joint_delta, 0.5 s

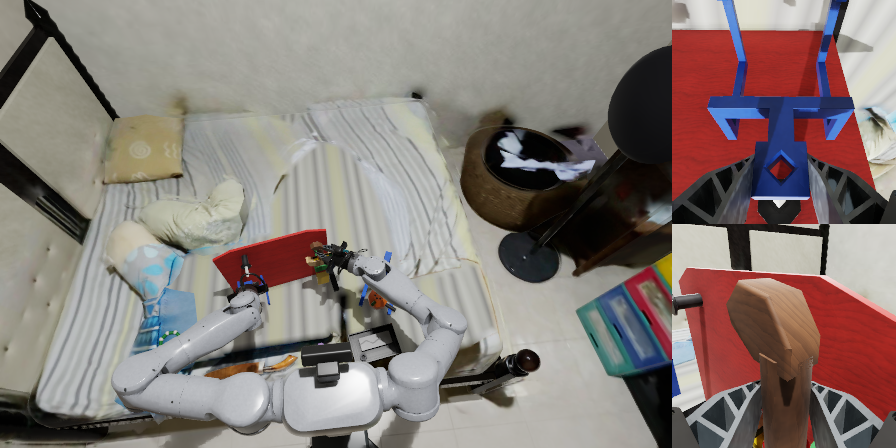R joints -47 -51 26 -81 53 -1 17, 549 12 346, 56 80 -19, 82 -58 -1, 23. L joints 8 -12 15 -128 66 -5 -60, 438 281 343, 69 14 -71, -20 98 0, 30. Camera -106 -20 1524, 55 -4 -84, -10 -99 -2

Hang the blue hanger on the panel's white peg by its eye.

R500500500500500500500477 L494494494509495493502470
